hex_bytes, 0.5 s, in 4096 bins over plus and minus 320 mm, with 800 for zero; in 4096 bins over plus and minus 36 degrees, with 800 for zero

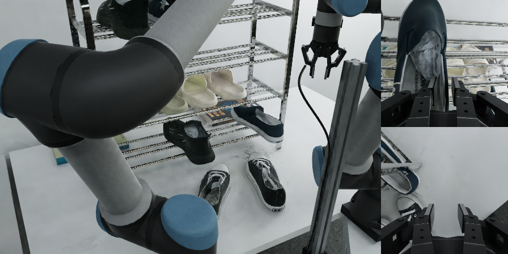R 411 447 1151, 2 100 1, 96 -1 -29, 32. L -20 224 1068, -10 76 64, 92 -17 34, 20. Camera 787, 0 49 87, 100 0 0

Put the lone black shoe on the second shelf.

800800800800800800A0082D80B631800800800C1E
